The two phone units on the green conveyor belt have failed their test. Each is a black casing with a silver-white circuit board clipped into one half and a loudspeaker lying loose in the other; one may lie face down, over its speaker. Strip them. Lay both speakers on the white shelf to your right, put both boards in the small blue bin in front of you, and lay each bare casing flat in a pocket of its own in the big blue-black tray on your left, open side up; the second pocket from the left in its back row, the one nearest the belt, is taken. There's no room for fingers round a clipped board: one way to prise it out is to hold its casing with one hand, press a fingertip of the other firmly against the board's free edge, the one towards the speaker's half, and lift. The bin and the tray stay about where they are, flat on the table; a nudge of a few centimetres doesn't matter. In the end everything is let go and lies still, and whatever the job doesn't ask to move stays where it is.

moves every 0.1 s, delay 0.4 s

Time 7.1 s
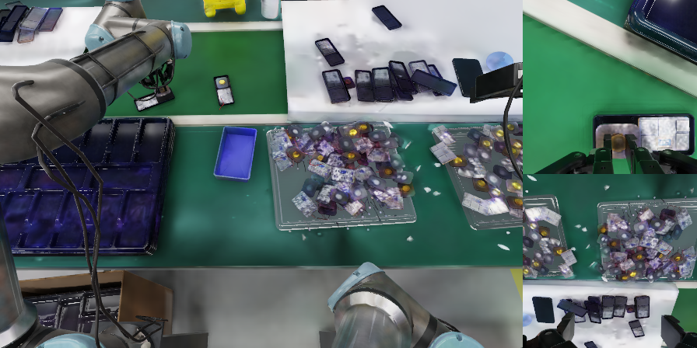C563 R588587326500588548400500501087 L418676419500600499411499454017

L593482485500511500490
L600489484500512500490
L604493483500513500490
L606495482500513500490
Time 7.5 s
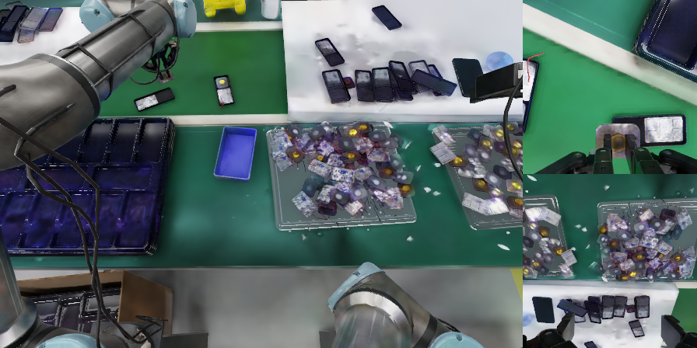C563 R588587326500588548400500501087 L430663417500600499409500458017

L607496482500513500490
L608496482500513500490
L608498482500513500490
L608500482500513500490
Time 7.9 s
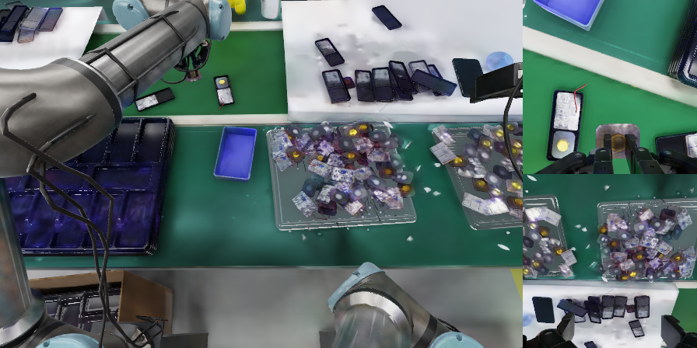C563 R588587326500588548400500501087 L454661414500600499405499468017

L608500482500513500490
L608500482500513500490
L608499482500513500490
L604500482500512500490
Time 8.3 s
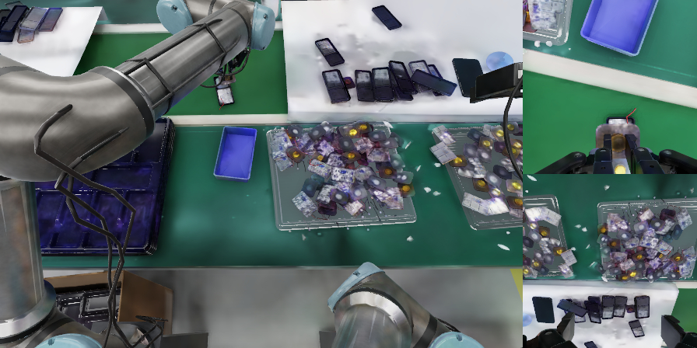C563 R588587326500588548400500501087 L480660410500600500402499478017

L599500483500512500490
L587506485500511500490
L576512487500509500490
L554517490500506500490
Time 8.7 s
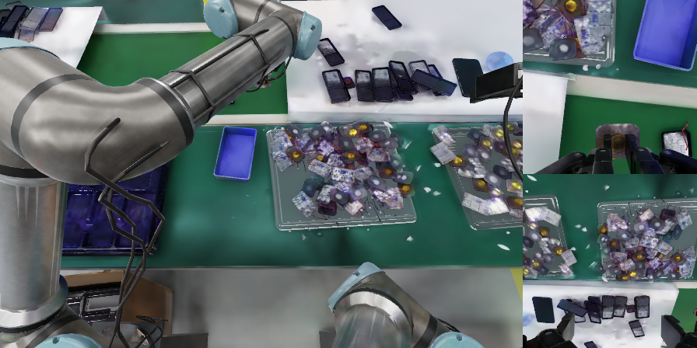C563 R588587326500588548400500501087 L505661407500600500401499489017

L535521493500504500490
L519517496
L510512498
L505506499
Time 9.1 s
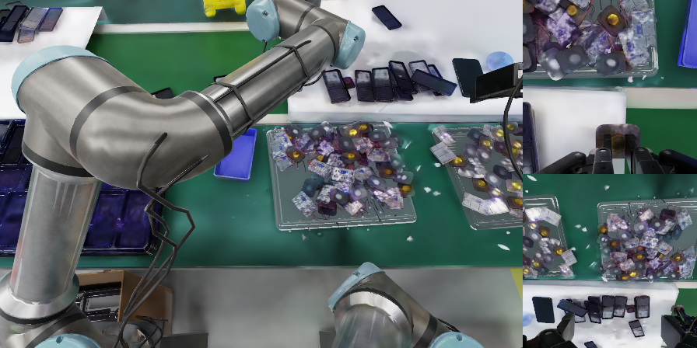C563 R588587326500588548400500501087 L526662404500600500400500497017

L503503499
L501502499
hold
hold
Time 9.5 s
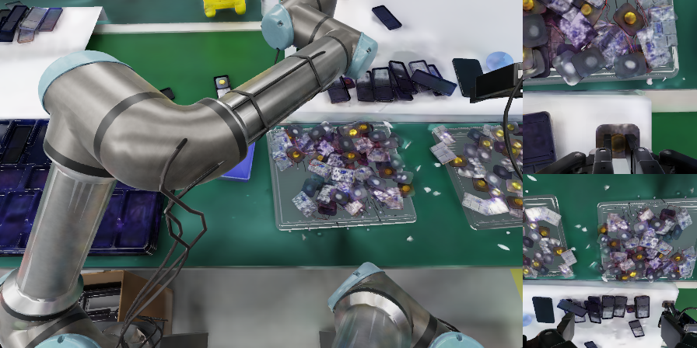C563 R588587326500588548400500501087 L530666403500600500400500499017

hold
hold
hold
hold
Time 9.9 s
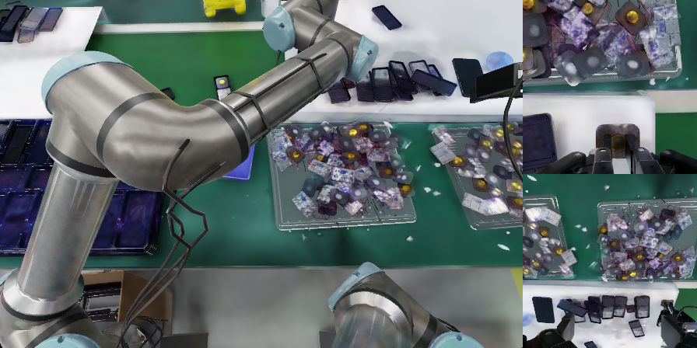C563 R588587326500588548400500501087 L531667403500600500400500499017

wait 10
L501506500
L501513500
L501518500
L500523499
L500520499
L500516499
L500510499499500500514
L500507499499500500514
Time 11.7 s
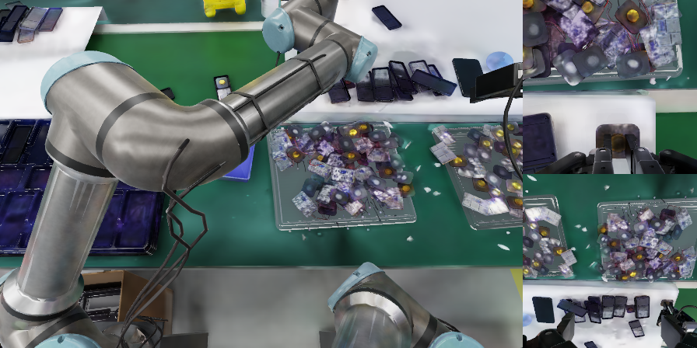C563 R588587326500588548400500501087 L531669403500600500400500499017

L500505499499500500514
L499504499500500500514
L499490499500500500509
L499477500
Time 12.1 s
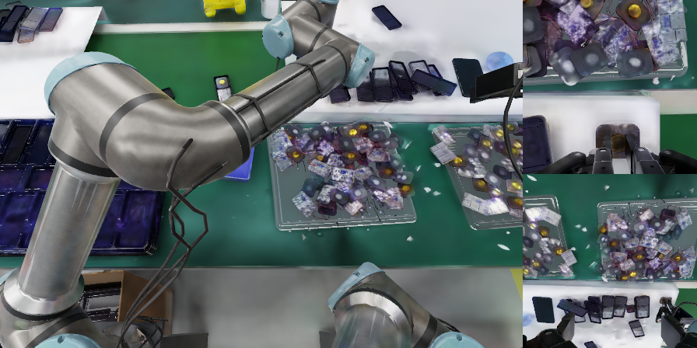C563 R588587326500588548400500501087 L531671403500600500400500499017

L488463502500503502538
L477450505500506503538
L452457510499513507538
L430468514497519511538
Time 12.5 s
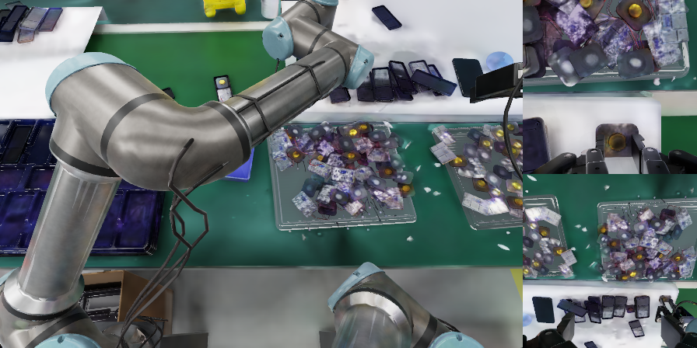C563 R588587326500588548400500501087 L531672402500600499400500499031

L413479517495524513525
L401487519494527515511
L395491519491528515500
L392494520490529515500
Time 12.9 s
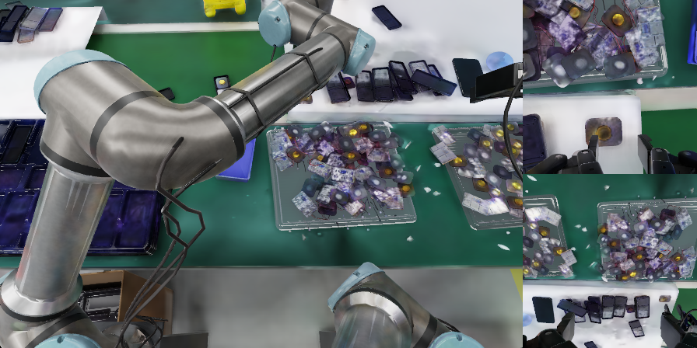C563 R588587326500588548400500501087 L523663404496600498400496506058

L391495519488530514500
L391496520486530514500
L390497520484530513500
L390498520482530512500
